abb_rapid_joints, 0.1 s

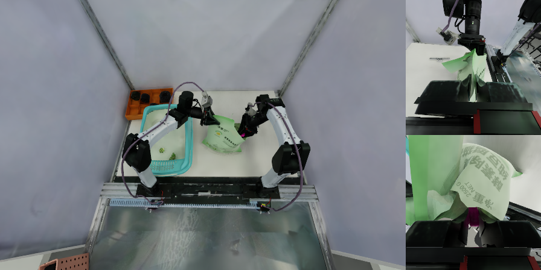R joints 5 95 89 -82 -38 14, 254 -172 220, -2 62 -79, -15 -78 -61, 21. L joints -32 100 80 1 65 8, 302 -59 280, -13 -98 -13, -98 11 16, 10. Camera -162 -7 970, 49 3 -87, 2 -100 -3
T_ROB_R: MoveAbsJ [5.4,94.5,88.6,-81.8,-37.6,14.2], vmax, fine, tool0;
T_ROB_R: g_MoveTo 20.6;
T_ROB_L: MoveAbsJ [-31.8,99.9,80.4,0.8,64.9,7.8], vmax, fine, tool0;
T_ROB_L: g_MoveTo 9.9;

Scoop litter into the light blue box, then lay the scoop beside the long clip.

T_ROB_R: MoveAbsJ [5.9,94.4,86.7,-74.4,-39.2,39.9], vmax, fine, tool0;
T_ROB_R: g_MoveTo 0.0;
T_ROB_L: MoveAbsJ [-32.6,100.5,81.2,0.2,62.8,9.7], vmax, fine, tool0;
T_ROB_L: g_MoveTo 0.4;
